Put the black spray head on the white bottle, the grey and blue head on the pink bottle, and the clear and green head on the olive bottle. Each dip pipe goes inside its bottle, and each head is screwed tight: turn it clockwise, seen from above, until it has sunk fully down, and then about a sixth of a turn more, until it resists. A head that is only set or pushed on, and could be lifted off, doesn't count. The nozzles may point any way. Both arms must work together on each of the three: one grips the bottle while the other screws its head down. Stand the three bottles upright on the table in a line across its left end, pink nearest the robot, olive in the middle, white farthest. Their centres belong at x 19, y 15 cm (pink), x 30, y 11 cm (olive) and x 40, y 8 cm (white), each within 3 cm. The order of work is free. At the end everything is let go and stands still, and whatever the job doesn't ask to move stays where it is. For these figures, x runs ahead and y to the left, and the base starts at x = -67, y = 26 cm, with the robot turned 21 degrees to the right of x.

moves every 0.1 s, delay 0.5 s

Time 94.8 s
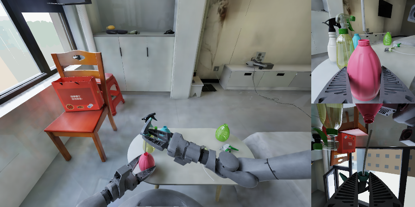C536 R487608351408495539461497408029e617567278 L487671351560525576579498438093e420597220 E500536

R504514503
R502515500
R500515497
R499514497
R499514497
R498514496
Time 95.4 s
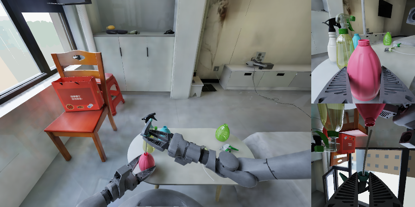C536 R488610352408496538462498408029e616567278 L487671351560525576579498438093e420597220 E500536

R498516496
R498517495
R498524493
R497530492
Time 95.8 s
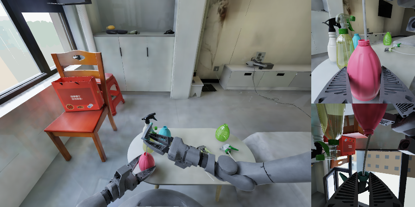C536 R488616351408496539461497408029e614571277 L487671351560525576579498438093e420597220 E500536

R497534493
R497534497e478528486
R497528500e479526485
R499528498
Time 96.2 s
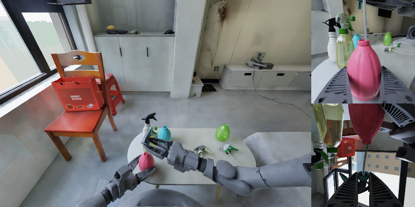C536 R488623350408496539461497408029e610575277 L487671351560525576579498438093e420597220 E500536

R500516498
R500505500
hold
R501499503
